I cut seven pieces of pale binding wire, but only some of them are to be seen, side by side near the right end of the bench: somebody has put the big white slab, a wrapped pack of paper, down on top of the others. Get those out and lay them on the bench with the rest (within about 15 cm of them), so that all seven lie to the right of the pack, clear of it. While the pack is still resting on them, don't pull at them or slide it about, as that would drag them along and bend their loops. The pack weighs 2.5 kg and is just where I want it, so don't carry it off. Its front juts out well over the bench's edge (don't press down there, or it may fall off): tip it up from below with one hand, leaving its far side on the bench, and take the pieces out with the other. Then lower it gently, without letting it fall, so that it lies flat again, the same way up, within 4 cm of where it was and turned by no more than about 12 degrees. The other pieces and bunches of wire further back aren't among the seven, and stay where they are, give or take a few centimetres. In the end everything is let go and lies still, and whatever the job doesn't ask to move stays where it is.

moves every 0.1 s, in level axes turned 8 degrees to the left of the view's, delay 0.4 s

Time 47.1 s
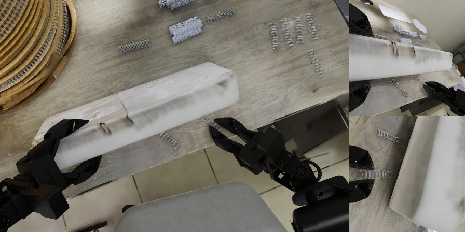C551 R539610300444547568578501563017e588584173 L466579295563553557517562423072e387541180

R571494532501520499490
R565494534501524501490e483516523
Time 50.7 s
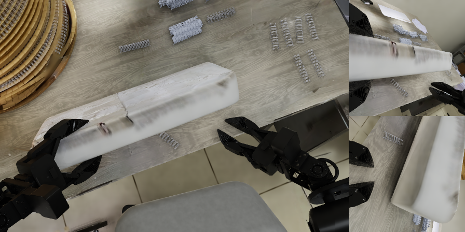C551 R531608294441548565574499567027e590582171 L466579295563553557517562423072e387541180

R486498498
R495498499
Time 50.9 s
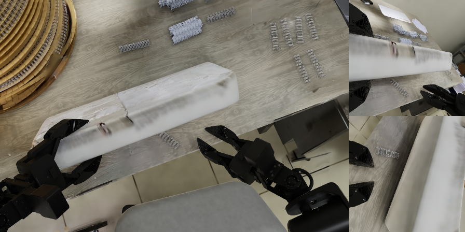C551 R519608291441548565574499567027e586584171 L466579295563553557517562423072e387541180

R501499502
R501499502
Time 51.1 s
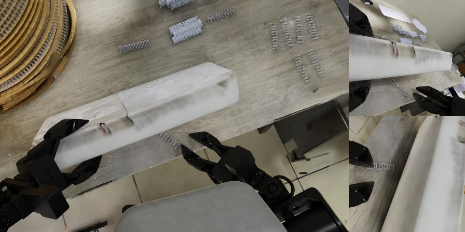C551 R512608290440547565573500568027e584585172 L466579295563553557517562423072e387541180

R501499502
R502499502
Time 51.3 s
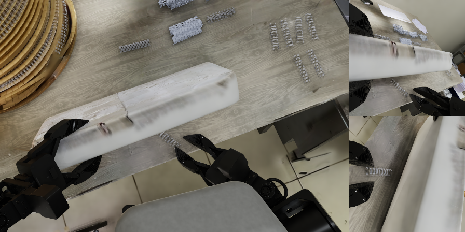C551 R510608289439547564573500568027e583586172 L466579295563553557517562423072e387541180

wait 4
R496506501
R492512503
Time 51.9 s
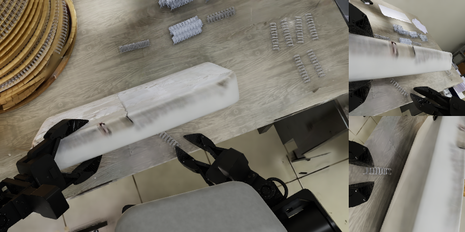C551 R511608290440547565573500568027e583586172 L466579295563553557517562423072e387541180

R488516504
R487514505
R489510506
R491506507
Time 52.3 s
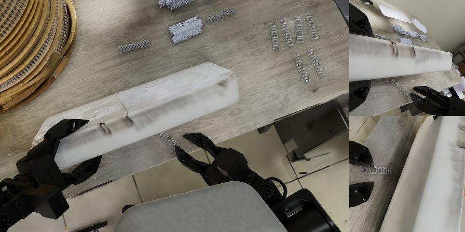C551 R509610290440547565573499568027e583586172 L466579295563553557517562423072e387541180

R495502505500499500482
R497501502500499500482
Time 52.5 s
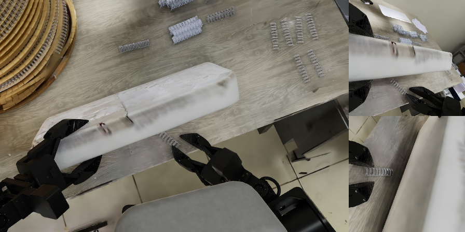C551 R507613291440547565573499568027e581587174 L466579295563553557517562423072e387541180

R499501500500500500486
R499501499500500500493
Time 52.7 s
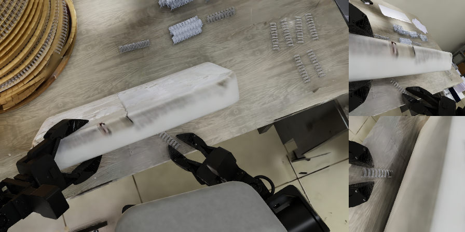C551 R505614293440547565573499568027e581588175 L466579295563553557517562423072e387541180

R499501498500500500493
R499501498499500500493
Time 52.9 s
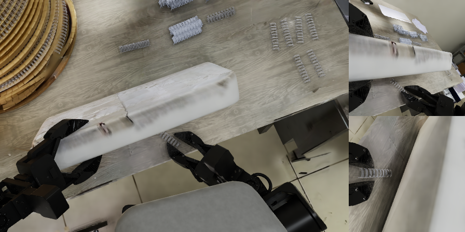C551 R505614293440547565573499569017e580588176 L466579295563553557517562423072e387541180

hold
hold
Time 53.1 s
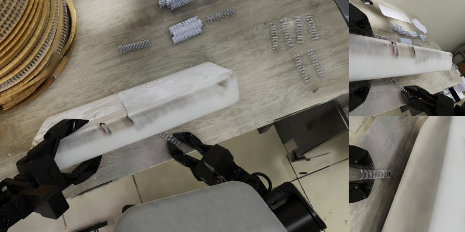C551 R505614294440547565573499569017e580588176 L466579295563553557517562423072e387541180

hold
hold
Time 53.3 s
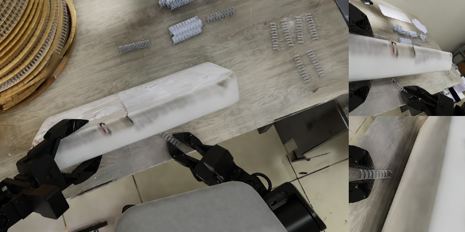C551 R505614293440547565573499569017e580588176 L466579295563553557517562423072e387541180

R509494502
R519488504
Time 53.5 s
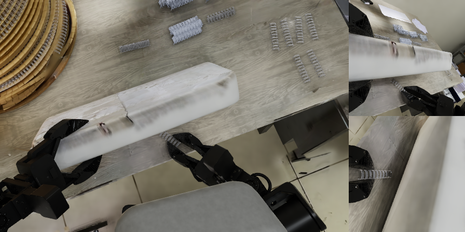C551 R505614293440547564573499569017e580588176 L466579295563553557517562423072e387541180

R542487511
R559491515
R574496519
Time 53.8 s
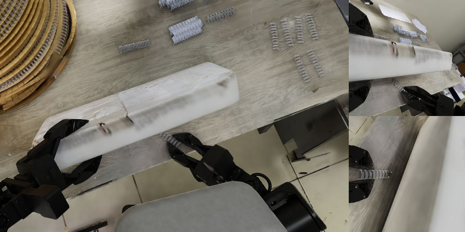C551 R505614293439548564573500569017e581588176 L466579295563553557517562423072e387541180

R576498518
R577497519
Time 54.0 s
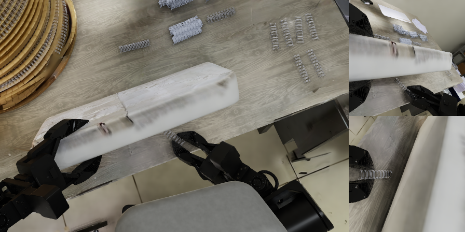C551 R511611294438547563572501570017e583587176 L466579295563553557517562423072e387541180

R577497518
R577496522501506499490
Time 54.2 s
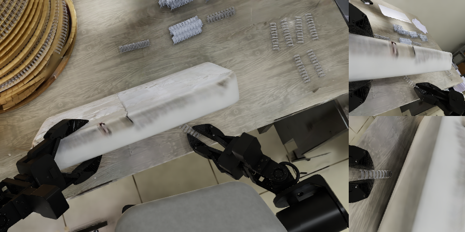C551 R525610297438547563572501570017e587586176 L466579295563553557517562423072e387541180

R576496525501510499490
R566496527501517499490
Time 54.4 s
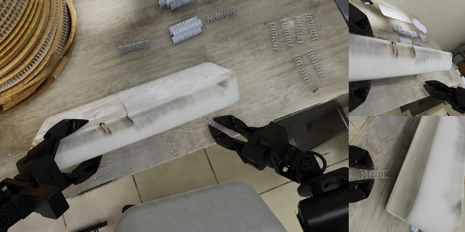C551 R539610300438547563572501570017e592584176 L466579295563553557517562423072e387541180

R559495530501524499490e480513510
R546495528501527501490e470518511
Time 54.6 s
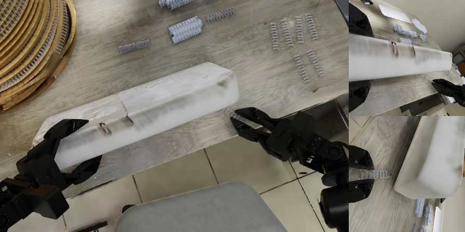C551 R554609304441547565574500567016e595583178 L466579295563553557517562423072e387541180

R539492528502527501490
R530498523502522500490
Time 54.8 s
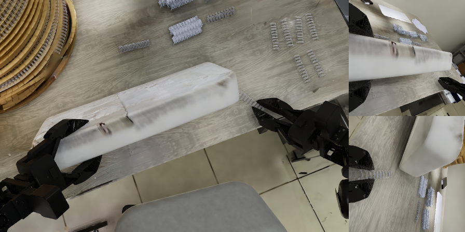C551 R569609310449548571581500559016e594584179 L466579295563553557517562423072e387541180

R524503520502518500490
R511512511500510500490
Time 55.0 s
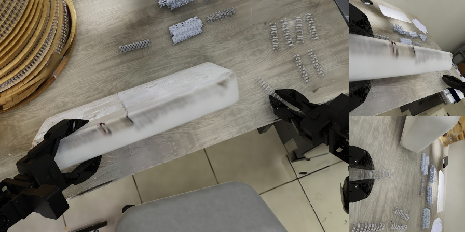C551 R579610315464548580591500541016e589587181 L466579295563553557517562423072e387541180

R502514504500503501490
R499508501500500500514e510496494
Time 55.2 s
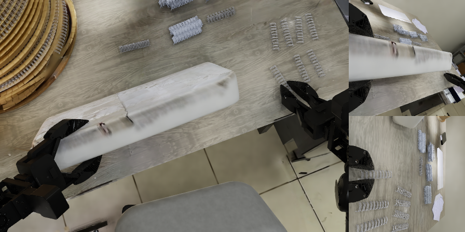C551 R586609320478547585597499525016e584590184 L466579295563553557517562423072e387541180

R500504500500500500513e514494494
R500500500500500499510
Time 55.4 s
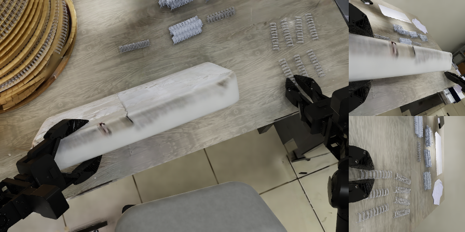C551 R589612322486547587599499517016e580591186 L466579295563553557517562423072e387541180

hold
hold
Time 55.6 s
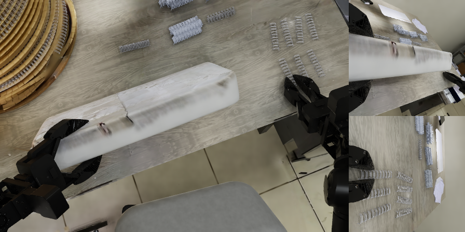C551 R589614323486547587599500516017e581591185 L466579295563553557517562423072e387541180

hold
hold
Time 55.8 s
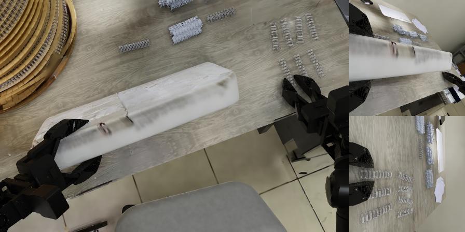C551 R589614323486547587599499516027e583590185 L466579295563553557517562423072e387541180

R501490495 L500501499501500500490
R501480491 L500501497503500501490
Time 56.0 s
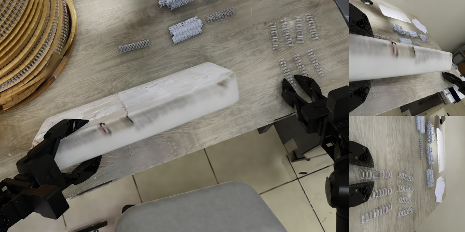C551 R589614323486547587599499516027e583590185 L466579295563553557517562423072e387541180

R504470484 L501503494505500501490
R505467478 L502504491507500501490
R507467472e507491480 L502507489508500501490
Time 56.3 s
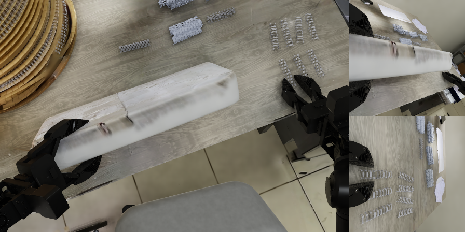C551 R589613322486548587599500516027e583590184 L466579294563553557517562424072e388541180

R507467469e506490477 L502508487509499501490
R508475474 L503510485510499502490
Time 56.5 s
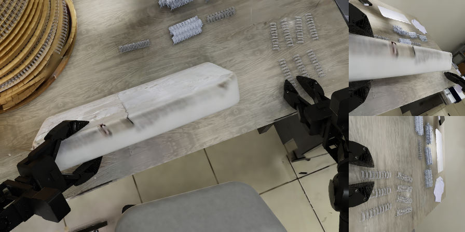C551 R589608319486548587599500516027e583590183 L467579293563551558516565426072e389540177

R506482481 L503511484511499502490
R503491490 L503514484512499502490
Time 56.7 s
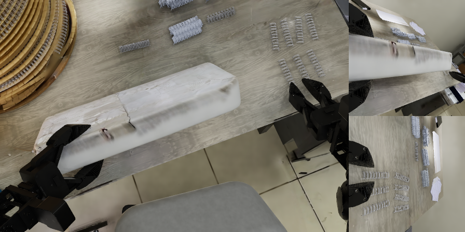C551 R590601314485547587599500517027e584588179 L467580292562548561514570430072e391537174

R502496497 L503515483513499502490e522498479
Re506496496 L503517483513499502490e524504480
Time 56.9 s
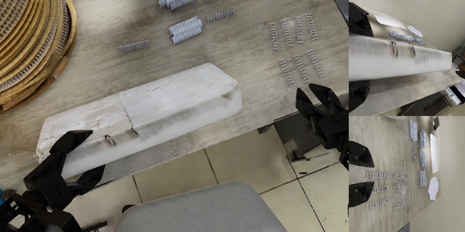C551 R591596308486547587599499516027e585587176 L468582289561544565513576436072e394535169

Re507495496 L502518484513499502490
L502519485513499502490
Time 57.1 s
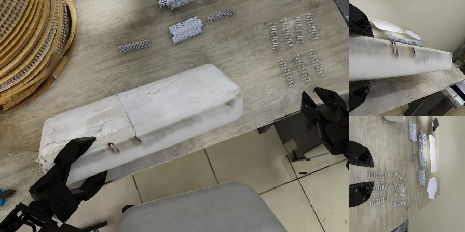C551 R592594306486547587599499516027e585586174 L468584286561539569511582444072e397533166

L502520486514499502490
L501520488514499502490
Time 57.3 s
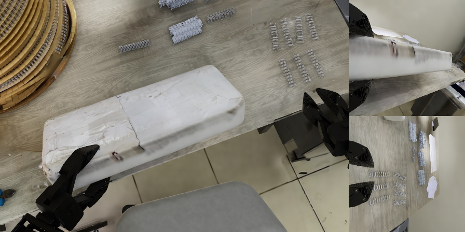C551 R591594306486547587599500516027e586585174 L469587282560533573509588453072e401533162

L501520490513499502490
L501519492512499502490
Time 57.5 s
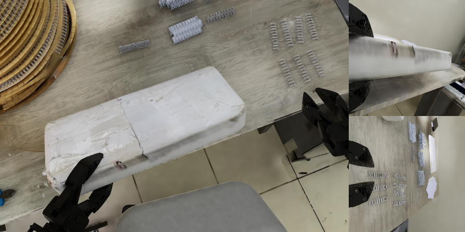C551 R592594305486547587599499516027e587585173 L470590279560526576507593463072e405534159

Re507495495 L500518493512498502490
Re508494495 L500517494512498502490e502515504
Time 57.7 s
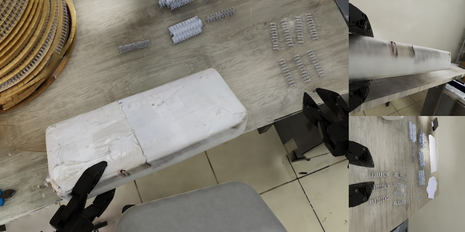C551 R592594305486547587599499516027e587585173 L471594277559519578505596473072e408537158

L499516496511498502490e498515507
L499513498509499501490
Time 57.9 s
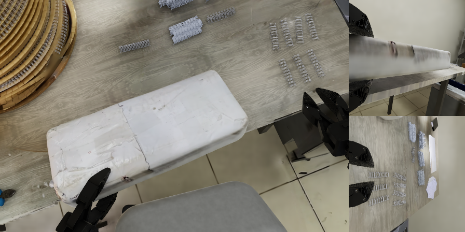C551 R592594306486547587599499516027e587585173 L471597275559513579503598482072e411540157

L499511499508499501490
L499508500506499501490
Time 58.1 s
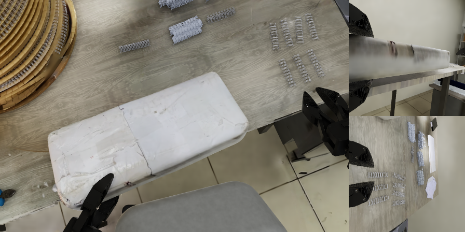C551 R592594306486547587599499516027e588584173 L472601273559507581501600491072e412543157

L499506500504498500490
L498504501502498500514e494503505
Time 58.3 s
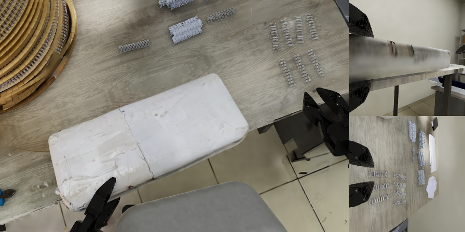C551 R592594306486547587599499516027e589584172 L472603272559502581500600497072e412546158

Re506496496 L498504502500499500509e491501506
Re506495496 L499506501499500501520
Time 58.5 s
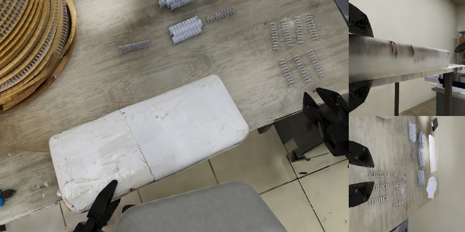C551 R592594305486547587599499516027e589584172 L472605272559499580499600502072e413548159

L498509499499499501515
L498510498499499501510
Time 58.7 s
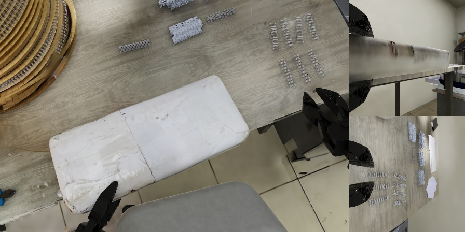C551 R592594306486547587599499516027e589583172 L472605272558497581500600504072e412549160

L497510498
L497509498498499502500
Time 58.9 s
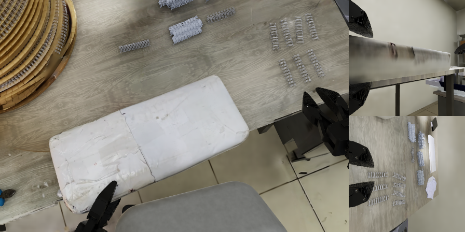C551 R592594305486547587599499516027e590583172 L472604273559496581500600505082e411550160

L497509498498499502500
L497509498498499502500
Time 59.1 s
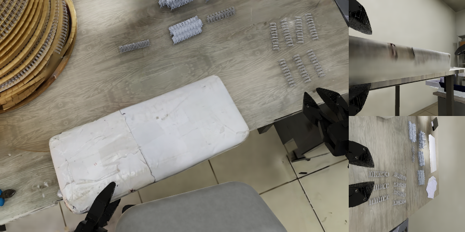C551 R592594305486547587599499516027e590583172 L472604273559495581501600506092e411550161

L498507498
L499504498
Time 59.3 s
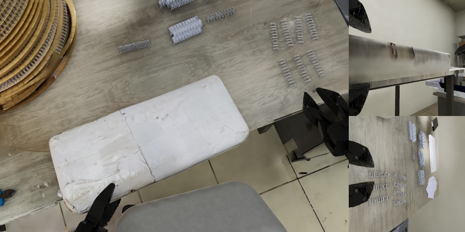C551 R592594306486547587599499516027e590583172 L472604273559495581501600506093e411550161

L499502499
hold
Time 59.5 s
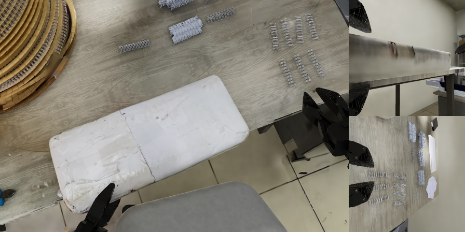C551 R592594306486547587599499516027e590583172 L472606273559496581500600505093e411550161

hold
hold
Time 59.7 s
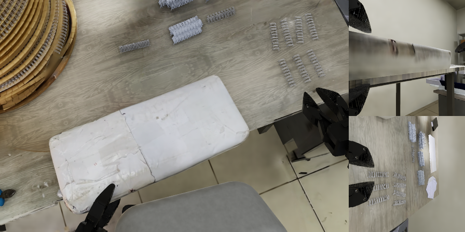C551 R592594306486547587599499516027e590583171 L472606272559497581499600504093e411550161

L492501489
L485501479
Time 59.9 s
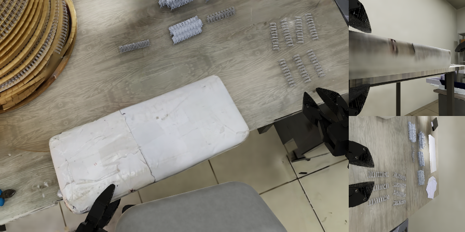C551 R592594306486547587599499516027e590583171 L472607272558497581499600504093e411549160

L477503468
L473502462
L476504467
L482504476e492481500
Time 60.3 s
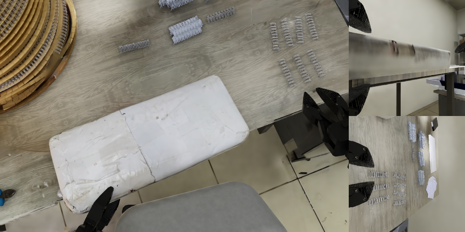C551 R592594306486547587599499516027e590583171 L469606268558497581500600504093e411546159

L491501488e493490502
L498501495
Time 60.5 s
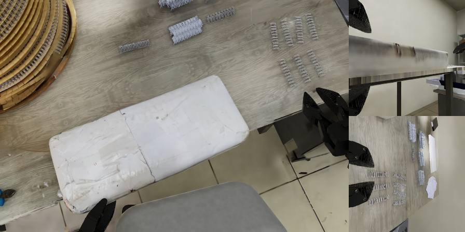C551 R592594306486547587599499516027e590583171 L464606261558496581500600505093e410541158

L501499500
hold
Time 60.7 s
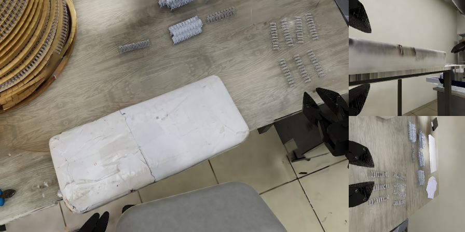C551 R592594306486547587599499516027e590583171 L460607256558497581499600504093e409538158

hold
hold
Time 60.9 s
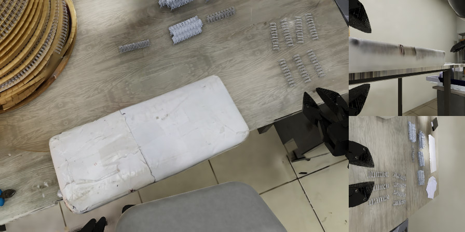C551 R592594306486547587599499516027e590583171 L459607255558498581499600504093e408536158

hold
hold
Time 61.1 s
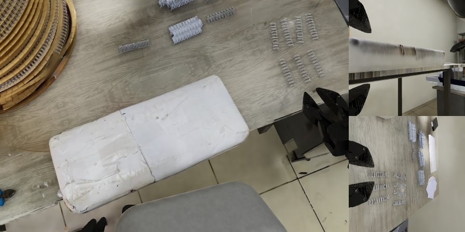C551 R592594306486547587599499516027e590583171 L459607255558498581499600504093e408536158

hold
hold
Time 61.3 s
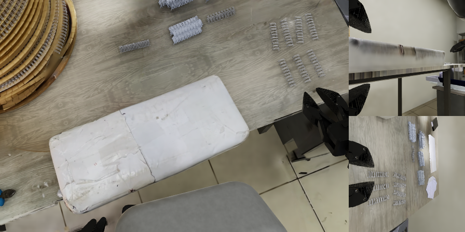C551 R592594306486547587599499516027e590583171 L459607255558498581499600504093e408536158

hold
hold
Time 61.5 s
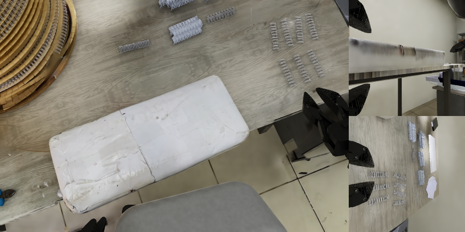C551 R592594306486547587599499516027e590583171 L459607255558498581499600504093e408536158

hold
hold
